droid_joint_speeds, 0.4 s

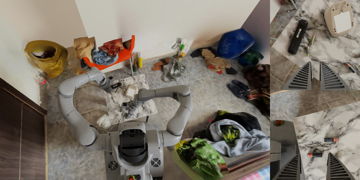R joints 29 -37 -103 -123 75 -58 -4, 340 48 54, 2 34 -94, 100 -7 0, 74. L joints -58 40 128 -91 -102 55 -2, 536 186 117, 12 -12 -99, -70 -71 0, 24. Camera -164 -7 1408, 48 -3 -87, -6 -100 -1

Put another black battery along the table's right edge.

[-0.06, 0.05, -0.06, 0.09, -0.11, 0.07, 0.03, 0.38, 0.00, 0.00, 0.00, 0.00, 0.00, 0.00, 0.00, 0.78]
